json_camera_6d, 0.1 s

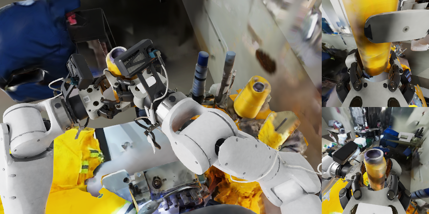R -86 -90 567, -67 -61 42, 74 -59 33, 66. L -74 -49 631, 88 -41 23, 47 77 -43, 73. Camera 1061, 0 -49 -87
{"right": {"position": [-0.086, -0.090, 0.567], "rotation": [-0.048, -0.532, -0.845, 0.738, -0.589, 0.329], "gripper": 0.066}, "left": {"position": [-0.074, -0.049, 0.631], "rotation": [0.001, -0.489, -0.872, 0.467, 0.771, -0.432], "gripper": 0.073}}

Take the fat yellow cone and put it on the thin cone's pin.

{"right": {"position": [-0.086, -0.091, 0.568], "rotation": [-0.048, -0.532, -0.845, 0.738, -0.589, 0.329], "gripper": 0.032}, "left": {"position": [-0.074, -0.049, 0.631], "rotation": [0.001, -0.489, -0.872, 0.467, 0.771, -0.432], "gripper": 0.033}}
